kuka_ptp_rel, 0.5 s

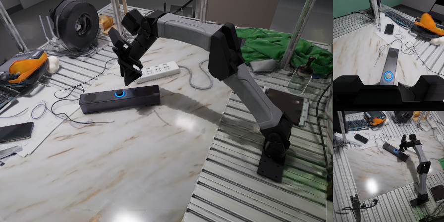R joints -8 141 139 -57 -38 -46, 569 -3 123, 50 55 -67, 75 -66 1, 55. Camera 127 512 645, 32 -60 -73, -89 -45 -2

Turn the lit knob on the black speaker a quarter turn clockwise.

PTP_REL {A1 -0.04, A2 -0.18, A3 -0.49, A4 0.34, A5 -0.15, A6 -0.13}
GRIP(56.3)
